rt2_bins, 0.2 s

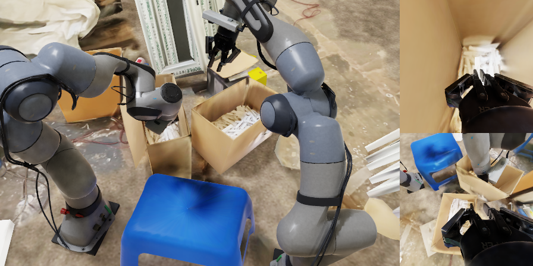R 489 47 409, -49 20 -85, 38 93 0, 36. L 363 235 159, 30 32 -90, 58 -81 -9, 14. Camera -432 -172 1184, 61 18 -77, 28 -96 0

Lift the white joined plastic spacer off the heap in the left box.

0 128 128 128 128 128 128 151 128 128 129 128 129 129 255
